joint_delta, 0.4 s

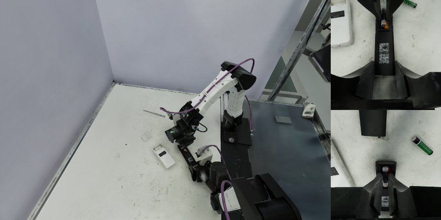R joints 40 101 63 -55 20 95, 239 -134 29, 19 -28 -94, -81 -58 1, 9. L joints -69 103 23 57 -13 -6, 173 -43 19, 53 -76 -38, -82 -58 1, 40. Camera 234 381 826, 12 -67 -73, -98 -19 1

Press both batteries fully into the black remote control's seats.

R498508510498500498491 L501507494452494495480
